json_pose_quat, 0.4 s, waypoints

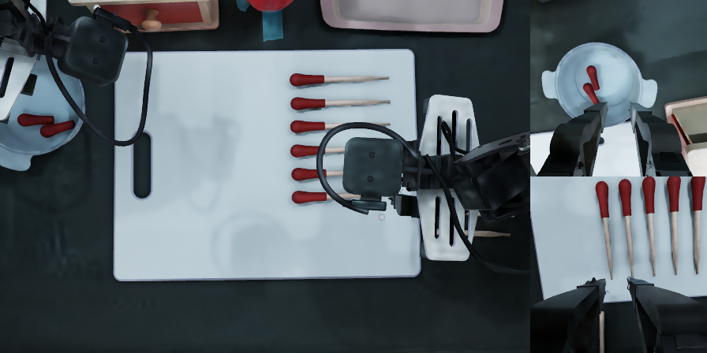R -96 -162 76, 0 26 -97, 100 -9 -2, 15. L 34 227 93, -7 5 -100, 97 -22 -8, 23. Camera -129 -5 714, 7 -2 -100, -2 -100 2
{"right": {"position": [-0.096, -0.162, 0.076], "rotation": [0.096, -0.732, -0.669, -0.091], "gripper": 0.015}, "left": {"position": [0.034, 0.227, 0.093], "rotation": [0.042, -0.780, -0.624, 0.014], "gripper": 0.023}}

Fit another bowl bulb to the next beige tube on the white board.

{"right": {"position": [-0.083, -0.241, 0.072], "rotation": [0.188, -0.722, -0.651, -0.143]}, "left": {"rotation": [0.042, -0.779, -0.625, 0.015], "gripper": 0.024}}
